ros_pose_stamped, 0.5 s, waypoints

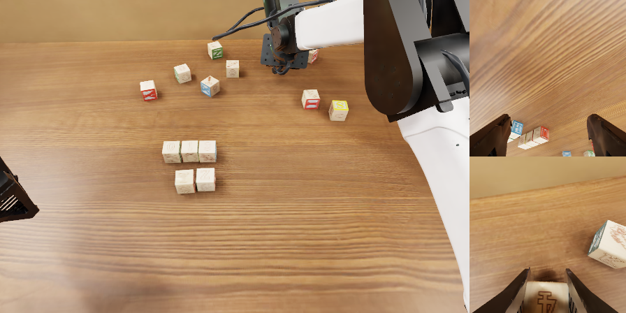R 648 -126 23, 74 -17 -65, -21 -98 1, 30. L 214 292 110, 16 -19 -97, 70 71 -2, 62. Camera 10 9 442, 62 -1 -79, -2 -100 -1
right_pose: {position: {x: 0.6482, y: -0.1261, z: 0.0229}, orientation: {x: 0.904, y: -0.096, z: 0.414, w: 0.047}}
right_gripper: {position: 0.0297}
left_pose: {position: {x: 0.2144, y: 0.2918, z: 0.1102}, orientation: {x: 0.375, y: 0.919, z: -0.055, w: 0.112}}
left_gripper: {position: 0.0617}

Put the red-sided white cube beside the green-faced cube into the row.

right_pose: {position: {x: 0.6443, y: -0.1171, z: 0.0794}, orientation: {x: 0.908, y: -0.068, z: 0.411, w: 0.027}}
right_gripper: {position: 0.0184}
left_pose: {position: {x: 0.2144, y: 0.2918, z: 0.1102}, orientation: {x: 0.374, y: 0.919, z: -0.056, w: 0.112}}
left_gripper: {position: 0.0624}
